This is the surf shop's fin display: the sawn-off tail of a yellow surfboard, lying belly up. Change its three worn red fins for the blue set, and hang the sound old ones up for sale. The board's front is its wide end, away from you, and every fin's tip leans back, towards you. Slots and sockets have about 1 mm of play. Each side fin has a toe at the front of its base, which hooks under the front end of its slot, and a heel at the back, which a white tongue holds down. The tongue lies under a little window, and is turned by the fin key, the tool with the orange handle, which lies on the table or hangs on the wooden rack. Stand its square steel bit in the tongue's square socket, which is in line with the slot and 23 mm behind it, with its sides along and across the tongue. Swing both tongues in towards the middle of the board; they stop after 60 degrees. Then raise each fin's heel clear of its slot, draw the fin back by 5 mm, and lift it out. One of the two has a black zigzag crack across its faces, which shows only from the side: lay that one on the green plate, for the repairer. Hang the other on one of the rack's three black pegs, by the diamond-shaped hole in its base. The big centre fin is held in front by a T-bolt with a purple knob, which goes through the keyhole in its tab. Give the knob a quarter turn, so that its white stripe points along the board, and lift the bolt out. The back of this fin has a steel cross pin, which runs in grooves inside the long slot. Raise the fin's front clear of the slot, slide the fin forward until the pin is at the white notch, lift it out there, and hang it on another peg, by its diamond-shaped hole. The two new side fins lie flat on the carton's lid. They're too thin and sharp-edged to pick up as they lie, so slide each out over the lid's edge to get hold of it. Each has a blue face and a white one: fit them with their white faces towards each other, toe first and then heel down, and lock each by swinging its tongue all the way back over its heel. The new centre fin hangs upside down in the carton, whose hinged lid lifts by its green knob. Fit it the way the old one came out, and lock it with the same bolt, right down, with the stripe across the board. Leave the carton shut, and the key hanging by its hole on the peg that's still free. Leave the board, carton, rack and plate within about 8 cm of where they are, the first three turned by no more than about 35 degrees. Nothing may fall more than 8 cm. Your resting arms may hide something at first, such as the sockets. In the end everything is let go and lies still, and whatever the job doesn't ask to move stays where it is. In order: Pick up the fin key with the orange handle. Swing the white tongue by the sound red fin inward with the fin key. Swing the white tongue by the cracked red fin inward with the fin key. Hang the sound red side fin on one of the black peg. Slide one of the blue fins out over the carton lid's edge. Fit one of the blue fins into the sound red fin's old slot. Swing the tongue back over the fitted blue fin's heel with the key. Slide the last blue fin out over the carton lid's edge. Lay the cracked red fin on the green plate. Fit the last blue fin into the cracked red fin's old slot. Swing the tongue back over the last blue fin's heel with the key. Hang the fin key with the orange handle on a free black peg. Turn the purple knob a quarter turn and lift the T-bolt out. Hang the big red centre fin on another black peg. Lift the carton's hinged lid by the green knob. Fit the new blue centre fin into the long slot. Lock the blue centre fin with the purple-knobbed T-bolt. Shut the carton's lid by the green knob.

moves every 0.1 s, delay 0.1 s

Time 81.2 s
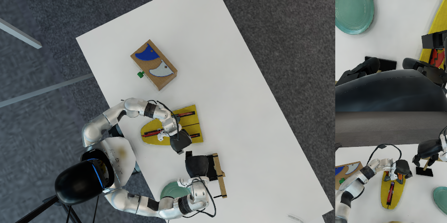C588 R528715202495597475470522593036e502696164 L513739225491600496527498404040e464708262

hold
hold
L500495499
L500490499
L500485500
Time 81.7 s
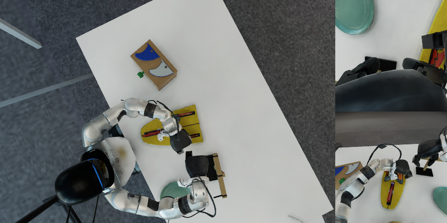C588 R528715202495597475470522593036e502696164 L513738225491599496527498404040e464708262

L501483500
L501479500
L501474499
L493476510
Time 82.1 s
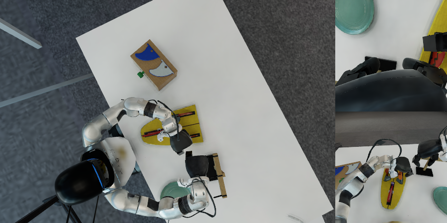C588 R528715202495597475470522593036e502696164 L513732225491599496526499404040e464706263

L487482517
L484487520
L489492510
L491494508
